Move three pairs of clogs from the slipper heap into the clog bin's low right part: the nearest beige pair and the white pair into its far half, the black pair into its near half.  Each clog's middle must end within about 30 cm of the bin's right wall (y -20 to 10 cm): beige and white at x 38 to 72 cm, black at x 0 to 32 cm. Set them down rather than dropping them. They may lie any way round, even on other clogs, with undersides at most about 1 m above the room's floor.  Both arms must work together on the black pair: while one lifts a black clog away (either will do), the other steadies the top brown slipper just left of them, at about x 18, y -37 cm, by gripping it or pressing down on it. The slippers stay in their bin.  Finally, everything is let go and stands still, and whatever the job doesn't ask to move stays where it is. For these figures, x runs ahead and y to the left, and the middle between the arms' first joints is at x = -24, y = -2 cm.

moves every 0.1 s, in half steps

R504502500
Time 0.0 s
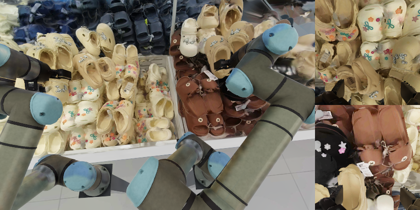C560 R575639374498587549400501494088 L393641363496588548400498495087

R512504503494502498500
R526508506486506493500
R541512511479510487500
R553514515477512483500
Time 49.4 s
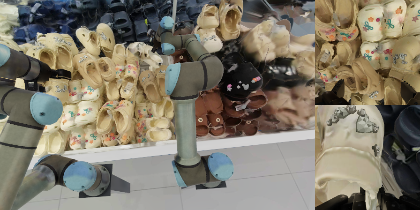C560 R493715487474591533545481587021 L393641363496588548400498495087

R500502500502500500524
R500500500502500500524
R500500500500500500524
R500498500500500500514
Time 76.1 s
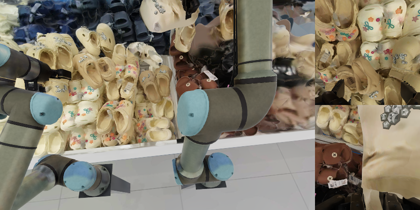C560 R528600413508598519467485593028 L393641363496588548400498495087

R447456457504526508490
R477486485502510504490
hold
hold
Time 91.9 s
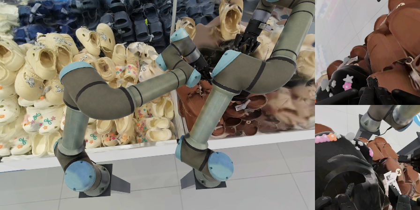C560 R608661413467578446408462503056 L573679384563571468437571531000

L500506502
L500508502
L500508502
L500508502
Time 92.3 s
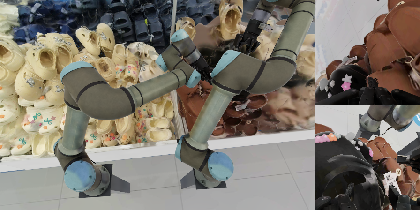C560 R608661413467578446408462503056 L573680384563571468437571531000

L498508500
L498508500
L498508502
L500506502
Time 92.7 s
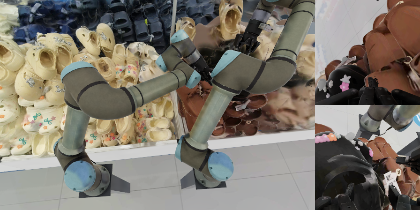C560 R608661413467578446408462503056 L573681385563571468437571531000

L500506502
L500506502
L500506502
L500506502
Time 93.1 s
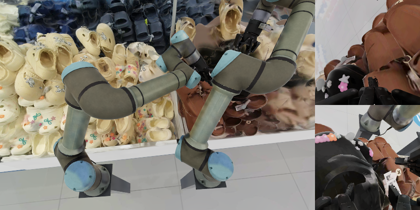C560 R608661413467578446408462503056 L573682385563571468437571531000

L498506500
L498506500
L498506500
L500506502
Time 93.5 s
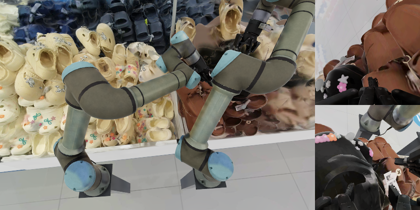C560 R608661413467578446408462503056 L574683385563571468437571531000

L498508500
L498510500
L500500500
hold
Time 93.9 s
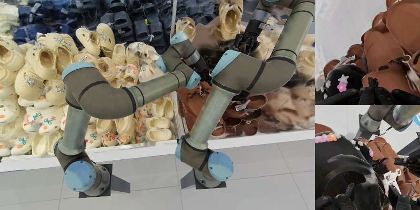C560 R608661413467578446408462503056 L574683385563571468437571531000

L500498500
hold
L498502500
L498504500
L498506500
L498508500
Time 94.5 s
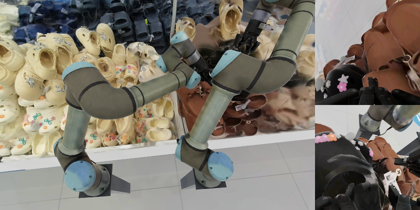C560 R608661413467578446408462503056 L574683385563571468437571531000

L498508500
L498508500
L498508500
L498508500
L498508500
L498508500
L498508500
L498508500
L498508500
R498510492 L498508500
R495520486498500502500 L498508500
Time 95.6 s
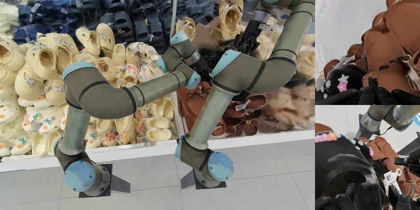C560 R608663412466577446408462503056 L574683385564570469437571532000

R495520482 L498508500
R495518484 L498508500
R495520482 L498508500
R495514484 L498508500
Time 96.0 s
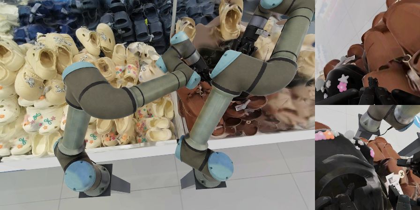C560 R607667410466577445408461503056 L574683385564570469437571532000

R495514484 L498508500
R493516484 L498508500
R493514486 L498508500
R493514486 L498508500
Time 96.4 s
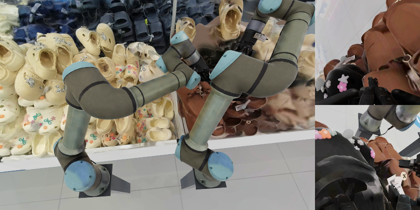C560 R605670407466577445408461503056 L574683385564570469437571532000

R493516486 L498508500
R493514486 L498508500
R497506490 L498508500
R498504494 L498508500
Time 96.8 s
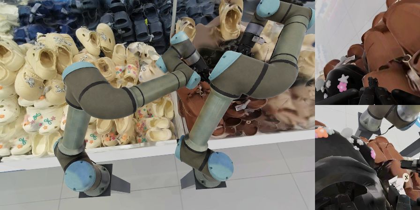C560 R604673405466577445408461503056 L574683385564570469437571532000

R498502496500498500460 L498508500
R500500498500498500460 L498508500
R500496498500500500460 L498508500
R500498498500500500463 L498508500
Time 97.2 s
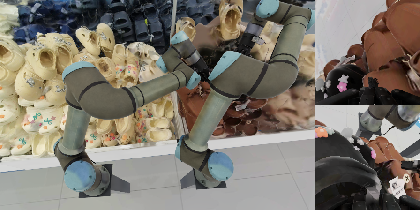C560 R604673405466576445408461503020 L574683385564570469437571532000

R500498498500500500480 L498508500
R500498498500500500481 L498508500
R500498498500500498481 L498508500
R500498498500500498481 L498508500
L498508500
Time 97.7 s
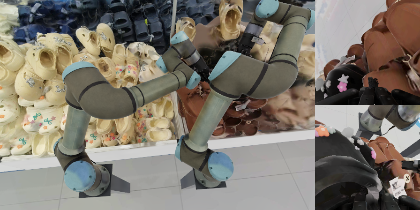C560 R604674405466576445408462503019 L574683385564570469437571532000

L498508500
L498508500
L498508500
R500480500 L498508500
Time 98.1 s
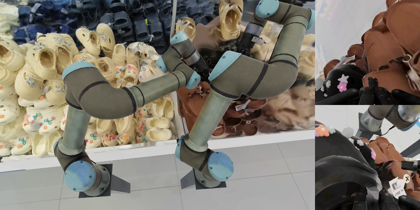C560 R604673404467577445408462503019 L574683385564570469437571532000

R498462500 L498508500
R496446500 L498508500
R494448500 L498508500
R490444497502498500490 L498508500
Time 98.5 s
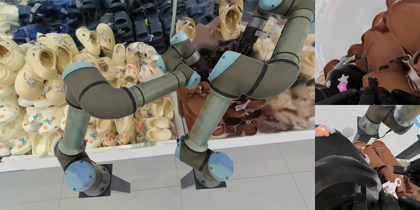C560 R603664404467577445408462502019 L574683385564570469437571532000

R486442497504496500490 L498508500
R480434493506494500490 L498508500
R477426491508494498490 L498508500
R475424486510492499490 L498508500
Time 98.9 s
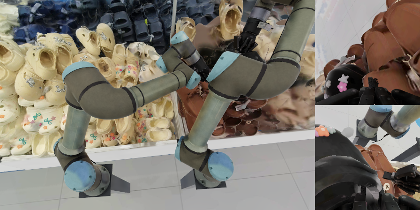C560 R600651403469579447407463498019 L574683385564570469437571532000

R475424486510492497490 L498508500
R475422486510492497490 L498508500
R473422486508492496490 L498508500
R473424486510492499490 L498508500
